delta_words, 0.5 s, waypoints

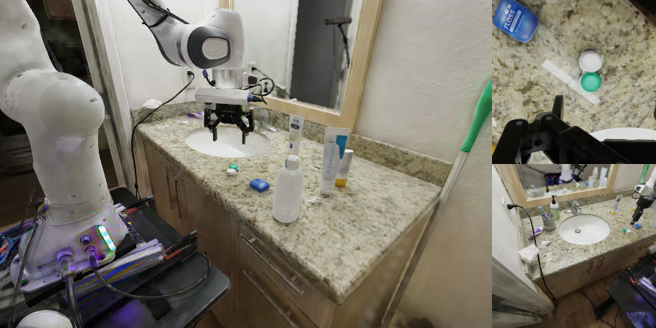R -48 282 703, -1 100 3, -97 -1 23, 89. Camera 386, 0 45 89, 100 -1 0

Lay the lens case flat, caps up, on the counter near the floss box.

R right 6 down 2 near 6 tipnear 1
